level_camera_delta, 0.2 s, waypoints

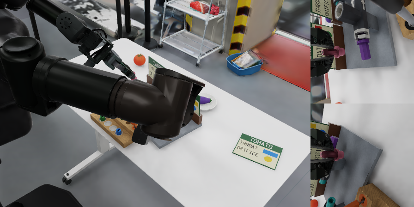R 42 788 875, 27 76 59, -91 0 41, 16. L -91 765 1116, 59 76 27, -43 1 90, 16. Camera 890, 0 64 77, 100 -1 0

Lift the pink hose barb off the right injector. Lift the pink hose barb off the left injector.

R499524489499500500484 L509523523501504500484
